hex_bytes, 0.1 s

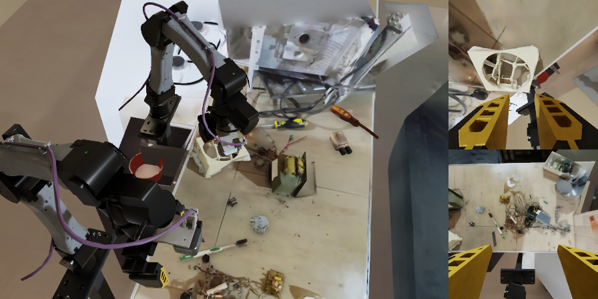R -91 725 352, 45 89 -10, -24 1 -97, 93. L -20 913 806, -15 98 13, -87 -7 -48, 33. Camera 1040, 1 77 64, 100 -1 0

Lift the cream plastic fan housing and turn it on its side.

8008008008008008000008068058227F47EA81CA6F
